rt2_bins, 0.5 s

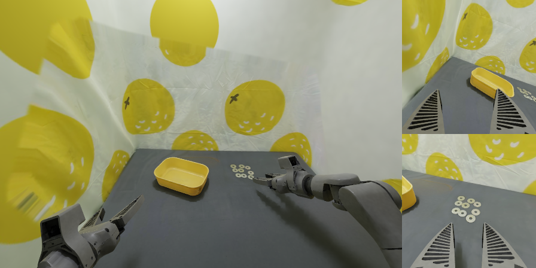R 437 -252 63, 76 30 -58, 37 -93 0, 63. L 210 264 164, 93 1 -36, 13 -94 31, 119. Base. Camera -123 25 584, 88 0 -47, 0 -100 0

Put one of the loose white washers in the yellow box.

0 155 130 119 126 133 138 130 128 128 128 128 128 128 3 128 128 128
